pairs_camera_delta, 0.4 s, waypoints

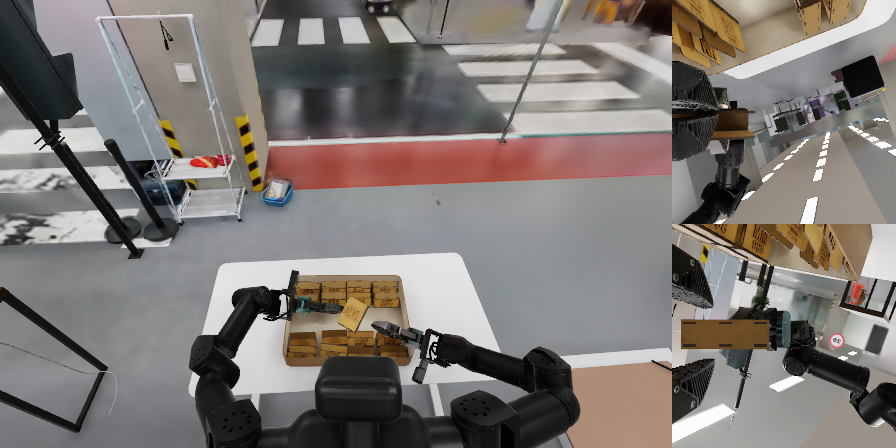R 132 347 1096, -94 -33 13, 2 -44 -90, 49. L 25 307 1127, 100 8 -1, 3 -44 -90, 3. Camera 1249, -1 -69 -72

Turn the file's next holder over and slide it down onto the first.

R: position x=-37 y=-11 z=+4 rotation rx=+0.1 ry=-0.1 rz=+0.0 grip=+1 | L: position x=+0 y=-2 z=+0 rotation rx=+0.2 ry=+0.1 rz=-0.4 grip=-3
